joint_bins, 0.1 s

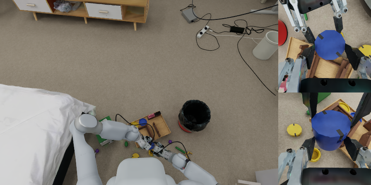R joints -70 37 -9 110 7 -13 -9, 332 -96 182, 50 57 -66, 85 -46 25, 60. L joints -33 -75 105 -97 -26 3 20, 332 -79 215, -10 -45 -89, -62 73 -30, 62. Camera 46 -5 1562, 50 0 -87, -3 -100 -1

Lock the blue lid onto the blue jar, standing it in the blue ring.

128 128 128 128 128 128 128 65 128 128 128 128 128 128 128 54
